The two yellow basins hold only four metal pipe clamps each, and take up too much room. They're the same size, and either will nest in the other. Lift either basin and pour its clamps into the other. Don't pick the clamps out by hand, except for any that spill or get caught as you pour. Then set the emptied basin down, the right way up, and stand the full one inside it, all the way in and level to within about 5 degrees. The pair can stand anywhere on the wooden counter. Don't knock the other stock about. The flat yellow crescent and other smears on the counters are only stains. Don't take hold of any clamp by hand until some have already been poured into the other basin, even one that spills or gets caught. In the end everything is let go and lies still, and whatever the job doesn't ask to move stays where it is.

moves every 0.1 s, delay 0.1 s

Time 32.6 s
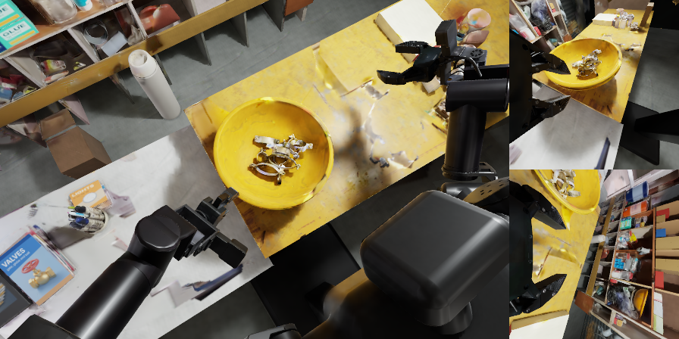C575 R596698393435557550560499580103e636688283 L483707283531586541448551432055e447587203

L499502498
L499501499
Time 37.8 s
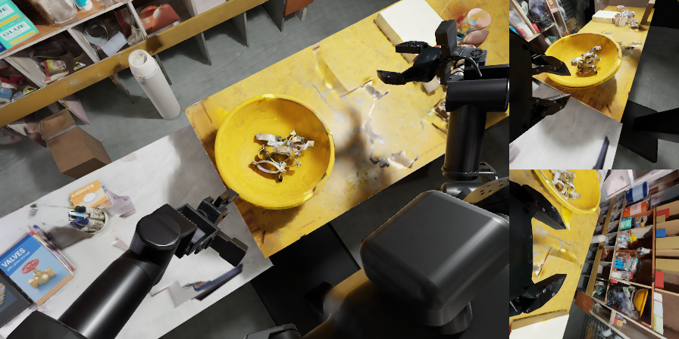C575 R596698393435557550560499580103e636688283 L483707283530587540448550431053e446590202

L500495500
hold
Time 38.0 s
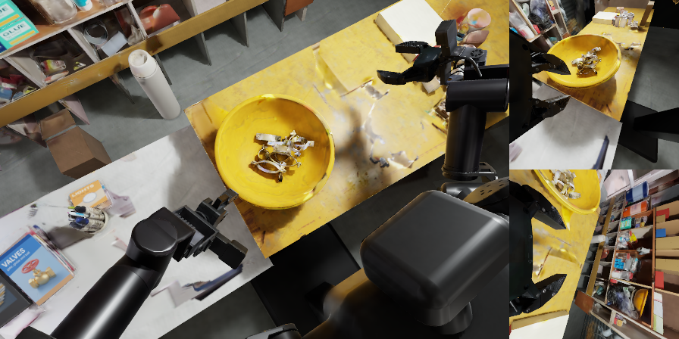C575 R596698393435557550560499580103e636688283 L483706283531586540448551431054e446590200

hold
hold
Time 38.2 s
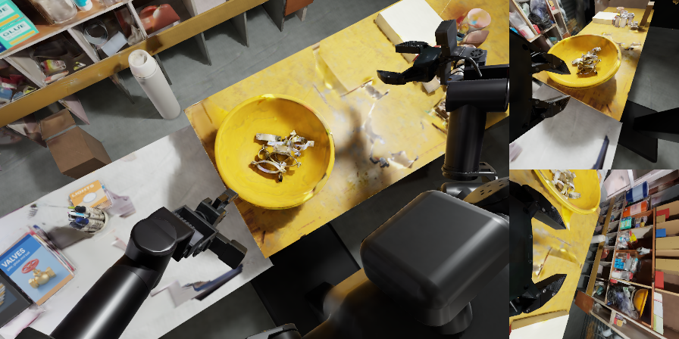C575 R596698393435557550560499580103e636688283 L483706283531586540448551431055e446590200

hold
hold
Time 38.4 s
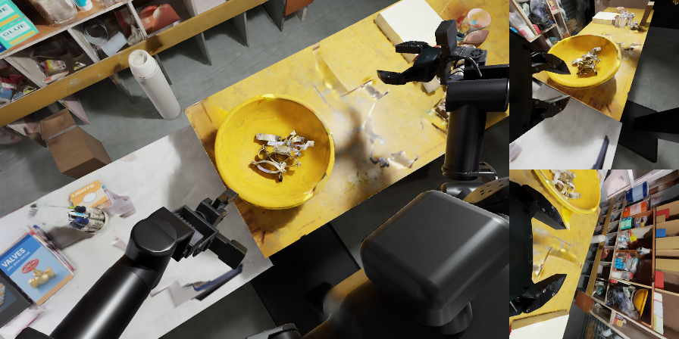C575 R596698393435557550560499580103e636688283 L483706283531586540448551431055e446590200

hold
hold
